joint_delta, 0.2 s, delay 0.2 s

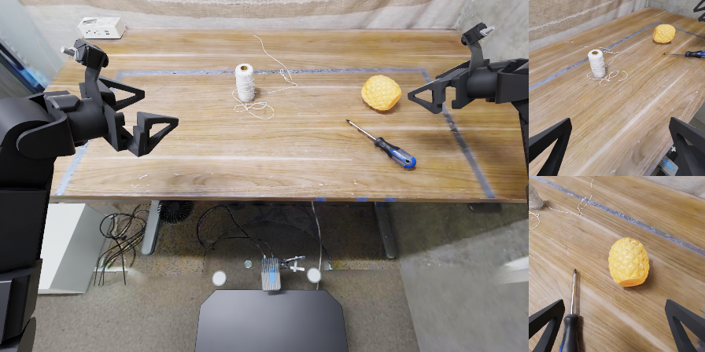R joints -30 34 1 -69 -43 44 55, 668 -349 149, 65 44 -62, 56 -83 0, 99. L joints 8 -32 4 112 53 -29 -59, 530 222 217, 67 -60 -44, -67 -74 -1, 99. Torso joints 13. Base. Camera 218 25 517, 50 0 -87, 0 -100 0

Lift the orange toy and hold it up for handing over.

B519494500
